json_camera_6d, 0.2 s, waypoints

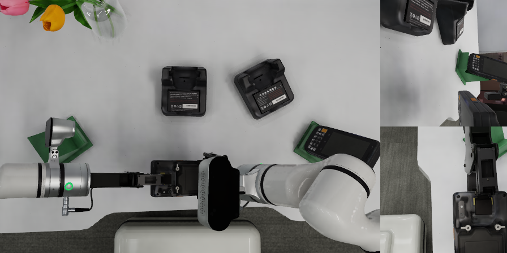R 28 100 731, -44 9 90, 1 -99 10, 60. L -57 99 731, 90 4 43, 43 -9 -90, 32. Camera 878, 0 -10 -99
{"right": {"position": [0.028, 0.100, 0.731], "rotation": [-0.900, -0.049, -0.434, 0.005, -0.995, 0.101], "gripper": 0.060}, "left": {"position": [-0.057, 0.099, 0.731], "rotation": [-0.001, -0.995, 0.102, 0.430, -0.092, -0.898], "gripper": 0.032}}

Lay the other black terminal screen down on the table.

{"right": {"position": [0.027, 0.101, 0.733], "rotation": [-0.899, -0.049, -0.435, 0.005, -0.995, 0.102], "gripper": 0.061}, "left": {"position": [-0.057, 0.099, 0.731], "rotation": [0.000, -0.995, 0.102, 0.429, -0.092, -0.899], "gripper": 0.000}}
